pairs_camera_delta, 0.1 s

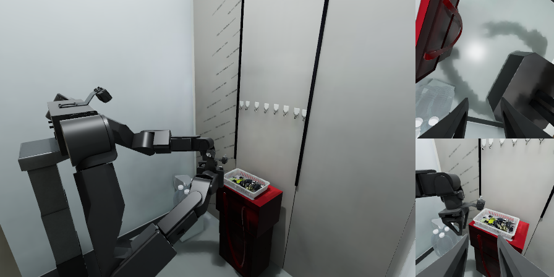R 34 121 857, 30 -23 92, 95 11 -29, 35. L 9 196 1089, 9 99 10, -41 13 -90, 40. Base. Camera 878, 0 -94 -34

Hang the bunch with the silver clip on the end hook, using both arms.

R: grip=+1 | L: position x=+0 y=+0 z=+0 rotation rx=+0.1 ry=+0.0 rz=+0.0 grip=+1 | base forward=+10 left=-1 turn_left=+0.0
